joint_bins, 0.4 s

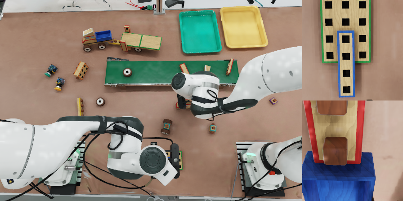R joints 28 16 25 -135 -32 120 -16, 287 -254 77, 4 -51 -86, 100 8 1, 53. L joints -65 1 -28 -135 1 136 -4, -25 24 177, 0 0 -100, -100 -1 0, 53. Camera -22 4 1024, 31 4 -95, 1 -100 -4

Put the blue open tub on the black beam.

130 135 127 131 124 130 133 35 128 128 128 128 128 128 128 153
